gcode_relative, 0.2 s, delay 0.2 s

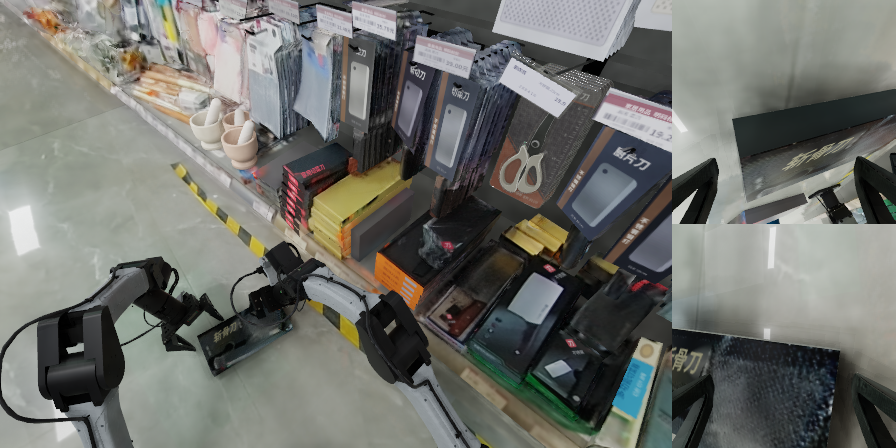R 429 105 48, 18 56 -81, 55 -74 -39, 98. L 363 261 47, -12 -52 -85, 59 -72 36, 96. Camera -77 -56 886, 68 -4 -73, -8 -100 -2

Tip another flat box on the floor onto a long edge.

T1 G91 G1 X-5.4 Y6.8 Z0.7 A0.3 B0.1 C0.5 S98.2
T2 G91 G1 X2.7 Y-5.6 Z0.5 A-0.1 B-0.1 C0.0 S96.0
